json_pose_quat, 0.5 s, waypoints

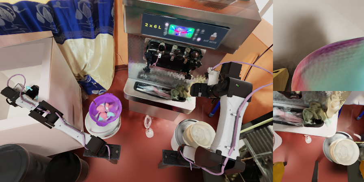R 272 -277 314, 49 -1 -87, -1 -100 1, 94. L 329 809 17, 68 30 -67, 67 -64 39, 88. Camera -118 39 890, 53 3 -85, 9 -100 2
{"right": {"position": [0.272, -0.277, 0.314], "rotation": [0.006, 0.968, -0.005, 0.252], "gripper": 0.094}, "left": {"position": [0.329, 0.809, 0.017], "rotation": [0.025, 0.809, 0.426, 0.405], "gripper": 0.088}}

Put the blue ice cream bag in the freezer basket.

{"left": {"position": [0.234, 0.746, 0.166], "rotation": [0.022, 0.809, 0.433, 0.396]}}
